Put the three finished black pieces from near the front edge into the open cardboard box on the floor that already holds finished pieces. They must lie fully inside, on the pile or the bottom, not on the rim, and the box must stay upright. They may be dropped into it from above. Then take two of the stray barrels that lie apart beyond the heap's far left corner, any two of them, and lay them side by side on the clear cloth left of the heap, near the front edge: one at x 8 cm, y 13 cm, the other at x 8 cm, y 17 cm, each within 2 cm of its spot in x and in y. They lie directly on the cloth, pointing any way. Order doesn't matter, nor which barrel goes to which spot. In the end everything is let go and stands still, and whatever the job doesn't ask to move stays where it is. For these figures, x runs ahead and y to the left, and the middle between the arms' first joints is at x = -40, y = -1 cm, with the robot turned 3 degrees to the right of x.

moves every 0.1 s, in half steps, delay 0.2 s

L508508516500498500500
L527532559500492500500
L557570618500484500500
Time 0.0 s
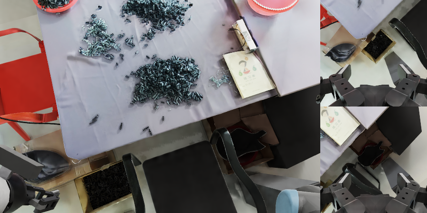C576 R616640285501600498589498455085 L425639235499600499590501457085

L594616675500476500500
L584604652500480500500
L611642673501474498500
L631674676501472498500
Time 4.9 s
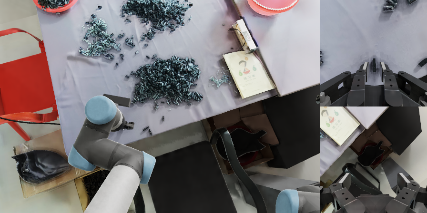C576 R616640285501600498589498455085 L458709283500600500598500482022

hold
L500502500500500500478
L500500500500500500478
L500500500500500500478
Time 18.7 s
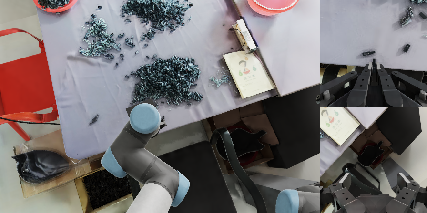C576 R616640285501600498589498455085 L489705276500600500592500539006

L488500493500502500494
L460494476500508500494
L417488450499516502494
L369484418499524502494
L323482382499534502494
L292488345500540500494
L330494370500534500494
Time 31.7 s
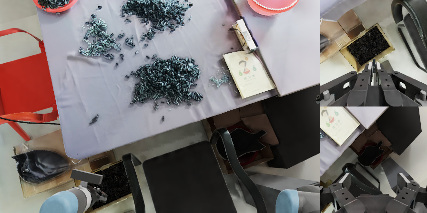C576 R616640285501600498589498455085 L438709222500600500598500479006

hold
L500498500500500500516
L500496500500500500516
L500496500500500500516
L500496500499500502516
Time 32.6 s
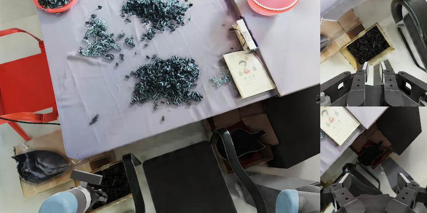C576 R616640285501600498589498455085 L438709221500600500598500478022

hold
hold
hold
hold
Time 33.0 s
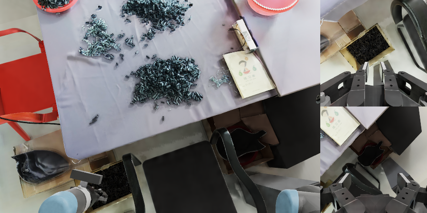C576 R616640285501600498589498455085 L438708222500600500598500478022

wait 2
L502498504
L506490518
L515478542499496502500
L523466571499494502500
L533452604499492502500
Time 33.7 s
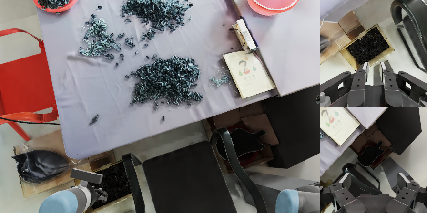C576 R616640285501600498589498455085 L439708223500600500598500478022

L539442635500490500500
L544432664500488500500
L547426689500484500500
L549424713500482500500
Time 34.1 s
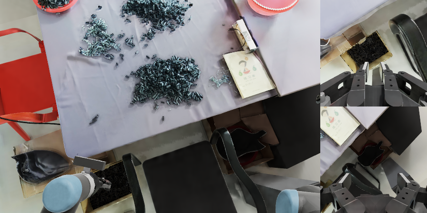C576 R616640285501600498589498455085 L442704232500600500598500481022

L548424731500482500500
L545428744500480500500
L541432753499480502500
L529452693499484502500
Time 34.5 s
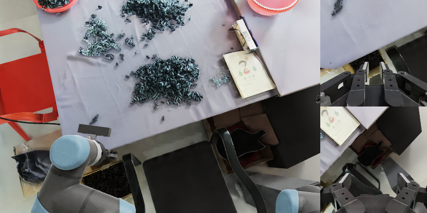C576 R616640285501600498589498455085 L448694259500600500599500488022

L525458695499484502500
L518464697500484500500
L514468712500482500500
L510472721500482500500
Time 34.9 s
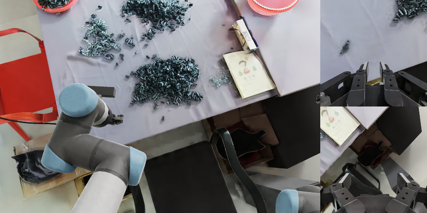C576 R616640285501600498589498455085 L452687283500600500600500494022

L504478719500482500500
L498486707500482500500
L492494689499482502500
L488500668499484502500
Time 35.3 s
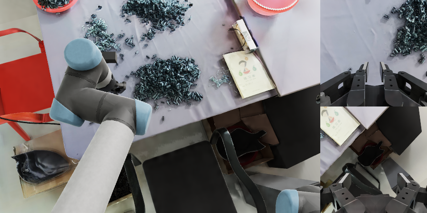C576 R616640285501600498589498455085 L454683309500600500600500502022

L486504644497486500500
L486508621498488499500
L487508594498490499500
L491508567500492500500
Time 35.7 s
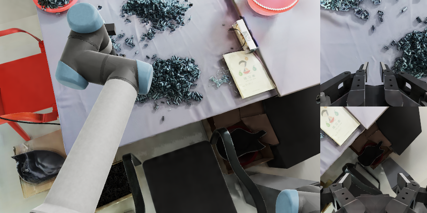C576 R616640285501600498589498455085 L453682333500600500600500509022

L494506541
L496504522
L497504510
L498502503
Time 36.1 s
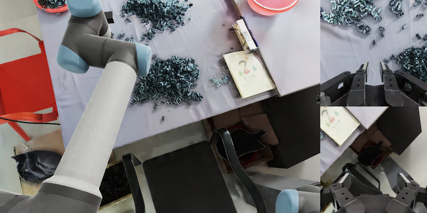C576 R616640285501600498589498455085 L452683343500600500599500512022

hold
hold
hold
hold
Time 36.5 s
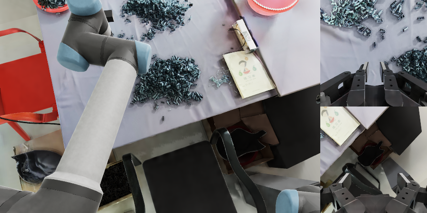C576 R616640285501600498589498455085 L452683344500600500599500513022

L500546516
L498632544
L498678557
L499656550
L498614534
L500564520
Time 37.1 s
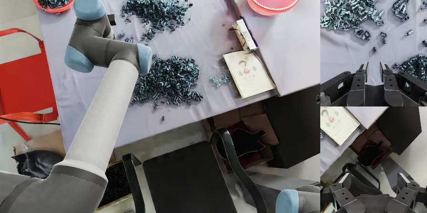C576 R616640285501600498589498455085 L452695348500600500599500513022

L500532510
L499514507
L499506504
hold
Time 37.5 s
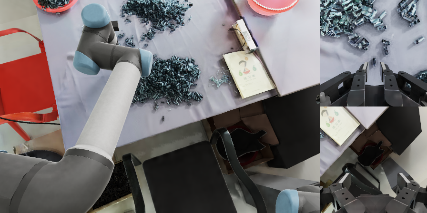C576 R616640285501600498589498455085 L451705351500600500599500513022

hold
hold
hold
hold
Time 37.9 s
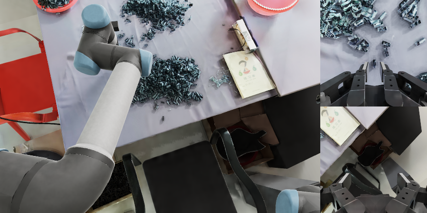C576 R616640285501600498589498455085 L451706351500600500599500513022

L501506498
L501514498
L500516500
L501520498
L500522497
L501522496
L501520496
L499516494
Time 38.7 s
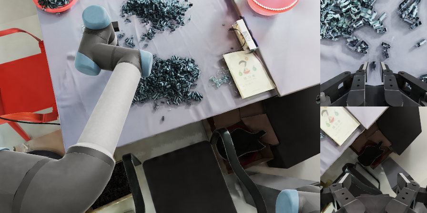C576 R616640285501600498589498455085 L451708352500600501599500513022

L499514494
L499510494
L499510494
L499508494497500500478
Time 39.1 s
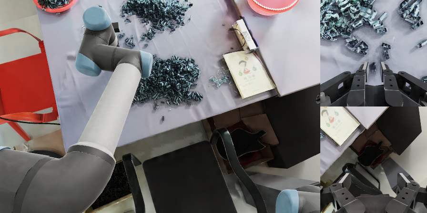C576 R616640285501600498589498455085 L451709352500600501599500513022

L499508494497500500478
L501506496497500500478
L500502497
L501500498500500500490
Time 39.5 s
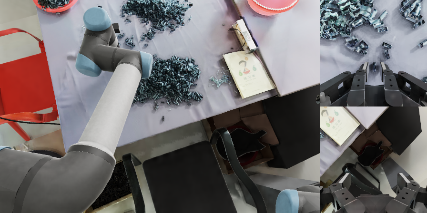C576 R616640285501600498589498455085 L451710351500600500599500513022

L500500500500500500494
L500500500500500500494
L500500500500500500494
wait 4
L500492500
L500484500
L500474500
L500466500
L502458501
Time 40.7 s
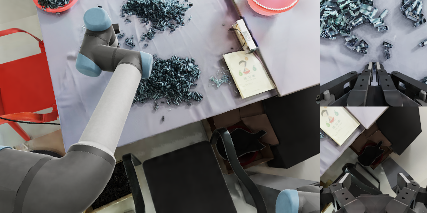C576 R616640285501600498589498455085 L451710351500600499599500513005

L502450504
L502456507
L502462507
L502470507
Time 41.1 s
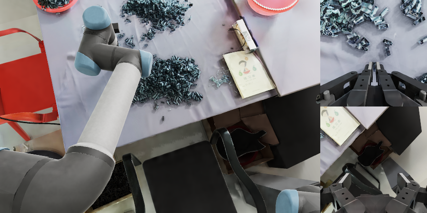C576 R616640285501600498589498455085 L451708350499600498599501513005

L502474507
L503478510
L503478510
L502480507
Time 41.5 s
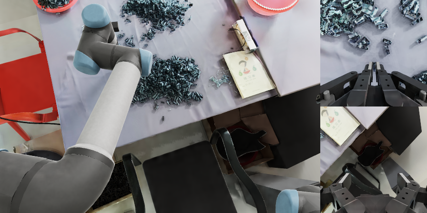C576 R616640285501600498589498455085 L451706350499600498599501513005

L502484507
L502490504
hold
hold
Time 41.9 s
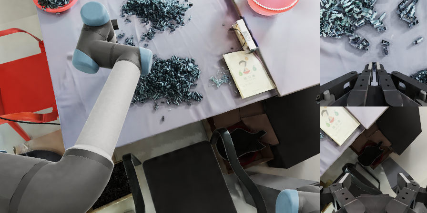C576 R616640285501600498589498455085 L451704351500600500599500513005

L500504497
L500506497
L500506497
L500506497
L500506497
L500506497
L500504497
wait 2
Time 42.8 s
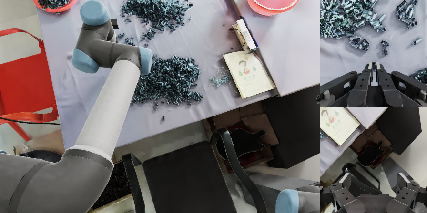C576 R616640285501600498589498455085 L451703351500600500599500513005

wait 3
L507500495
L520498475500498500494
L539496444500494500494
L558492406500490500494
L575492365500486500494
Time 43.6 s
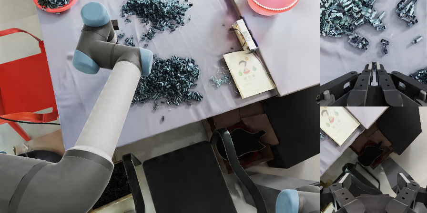C576 R616640285501600498589498455085 L452704350500600499599500513005

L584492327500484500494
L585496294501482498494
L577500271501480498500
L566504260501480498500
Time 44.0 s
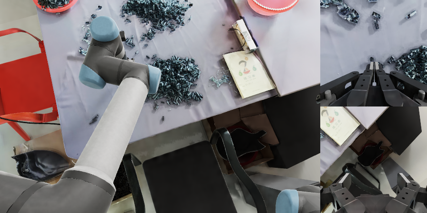C576 R616640285501600498589498455085 L459703338500600499598501518001

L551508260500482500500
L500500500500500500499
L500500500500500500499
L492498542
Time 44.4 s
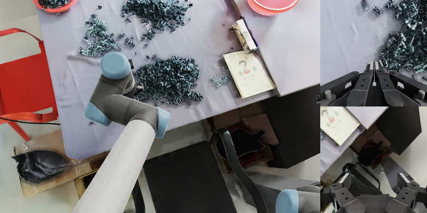C576 R616640285501600498589498455085 L469704308500600499597500526001

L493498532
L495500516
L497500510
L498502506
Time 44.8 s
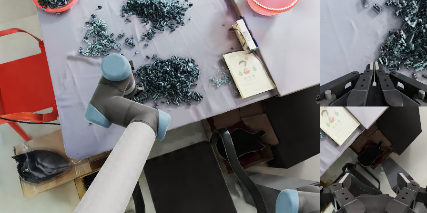C576 R616640285501600498589498455085 L469704310500600500597500525001

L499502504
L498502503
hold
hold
